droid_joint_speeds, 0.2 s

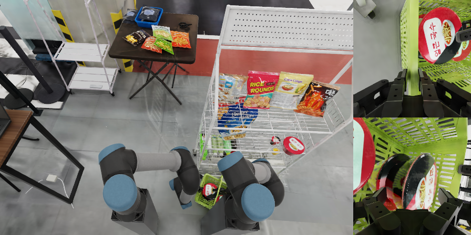R joints -246 48 44 -129 -67 106, 269 -288 130, 6 83 -56, 4 55 83, 85. L joints -244 40 53 -198 -106 -43, 256 -134 188, -15 -35 -93, -36 -85 38, 17. Camera -165 48 1849, 56 2 -83, 6 -100 2

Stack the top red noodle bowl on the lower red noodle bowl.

[-0.05, -0.11, 0.17, -0.06, -0.01, -0.01, 0.00, 0.00, 0.00, 0.00, 0.00, 0.00, 0.00, 1.00]
